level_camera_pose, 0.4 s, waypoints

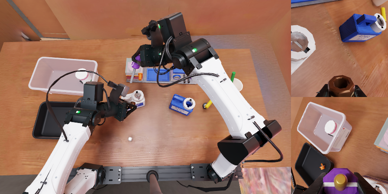R -35 488 332, -72 62 31, 69 60 40, 26. L -63 629 196, 71 63 30, 68 -52 -52, 21. Camera 801, -1 94 35, 100 1 0
R491622333428562531569560540026 L484657299571563530568448448021

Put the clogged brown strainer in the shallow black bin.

R492622334429562532570559540000 L484658299570564530569449448000
